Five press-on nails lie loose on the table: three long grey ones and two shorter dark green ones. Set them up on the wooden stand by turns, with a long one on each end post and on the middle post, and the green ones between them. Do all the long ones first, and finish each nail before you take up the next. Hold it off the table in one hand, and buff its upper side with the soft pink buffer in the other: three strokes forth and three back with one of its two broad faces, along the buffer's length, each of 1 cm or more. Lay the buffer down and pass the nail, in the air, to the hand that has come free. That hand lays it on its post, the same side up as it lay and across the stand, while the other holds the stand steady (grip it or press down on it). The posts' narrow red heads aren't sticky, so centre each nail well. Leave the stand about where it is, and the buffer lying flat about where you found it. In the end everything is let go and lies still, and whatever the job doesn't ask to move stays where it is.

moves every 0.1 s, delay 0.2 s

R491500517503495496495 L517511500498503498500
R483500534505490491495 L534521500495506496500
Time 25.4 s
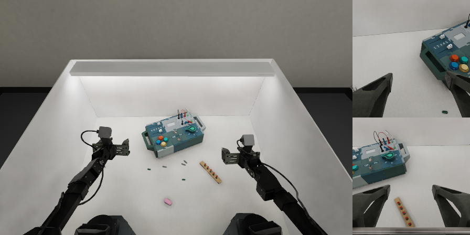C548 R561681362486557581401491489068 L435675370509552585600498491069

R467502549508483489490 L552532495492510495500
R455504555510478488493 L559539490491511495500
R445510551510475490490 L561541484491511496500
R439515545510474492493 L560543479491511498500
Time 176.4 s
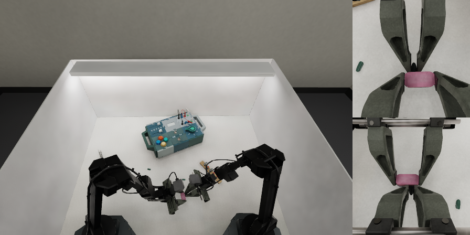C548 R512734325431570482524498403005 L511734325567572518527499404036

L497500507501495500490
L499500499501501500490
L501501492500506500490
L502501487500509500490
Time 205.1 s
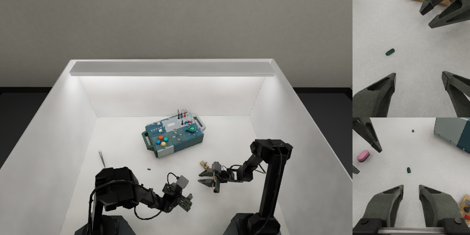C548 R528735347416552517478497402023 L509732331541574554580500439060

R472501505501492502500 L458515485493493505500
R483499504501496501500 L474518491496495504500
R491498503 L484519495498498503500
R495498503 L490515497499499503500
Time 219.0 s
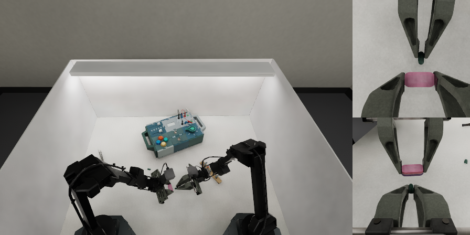C548 R501734334416549477525499403005 L495731334554582519534500406036

L508498506
L506497506
L505497506
L505497506
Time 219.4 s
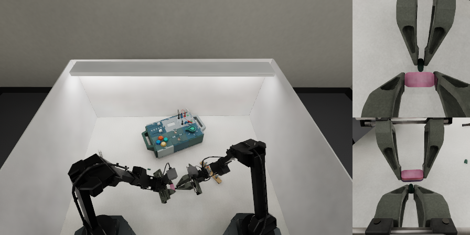C548 R501734334416549477525499403005 L497732335554582519534500406036

L504497505
L504497506
L503498504
L502498503
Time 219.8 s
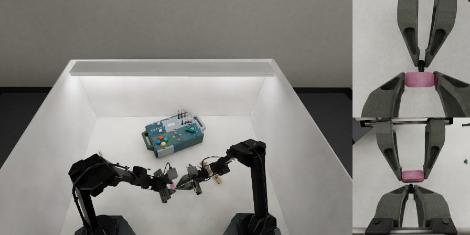C548 R501734334416549477525499403005 L498732335554582520534500406036

L501499501
hold
hold
hold
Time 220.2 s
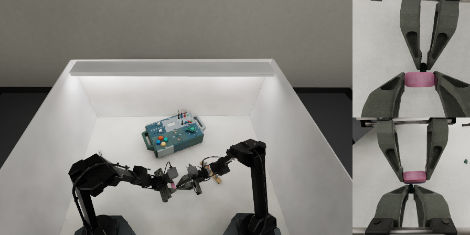C548 R501734334416549477525499403005 L498731336554582520534501406036

hold
L500499501
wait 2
L501499501
L501499502
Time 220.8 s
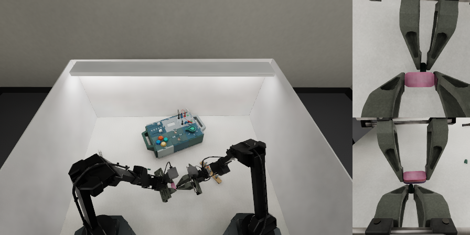C548 R501734334416549477525499403005 L498731336554582520534501406036

hold
hold
hold
hold
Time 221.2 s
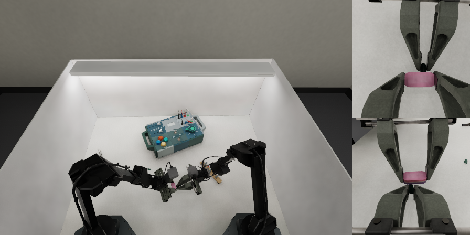C548 R501734334416549477525499403005 L499731336554582520534501406036

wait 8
L500502500
L500505500
L500505500
L501504499
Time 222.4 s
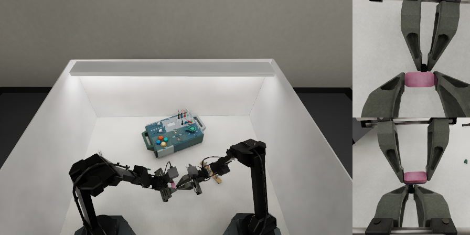C548 R501734334416549477525499403005 L499731336554582520534501406036

L501504500
L501504500
L501502500
L500502499
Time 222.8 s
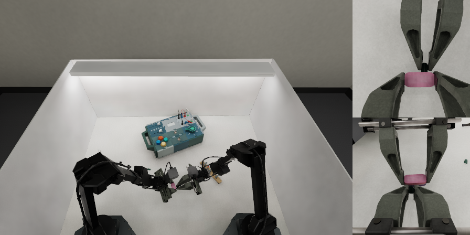C548 R501734334416549477525499403005 L498733336554582520534500406036

L500503499
L500500500500500500490
L500500500
hold
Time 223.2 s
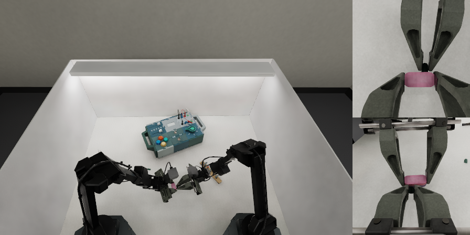C548 R501734334416549478525499403005 L499734337554581520535500406036

hold
L500501496500503500490
L502501493500507500490
L502501488500510500490
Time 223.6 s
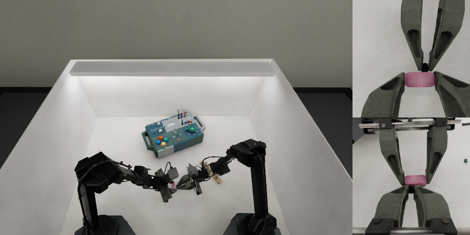C548 R501734334416549478525499403005 L499734337554581520535500406036

L502502486500512501490
L501501488500510501490
L501501490500508500490
L499502497499501500490
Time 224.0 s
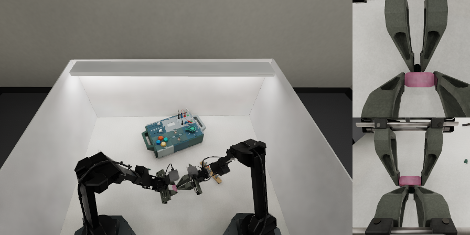C548 R501734334416549477525499403005 L500733334556581515524501403036

L498501503499495500490
L496502508499490501490
L494502511499487501490
L495502509500490501490
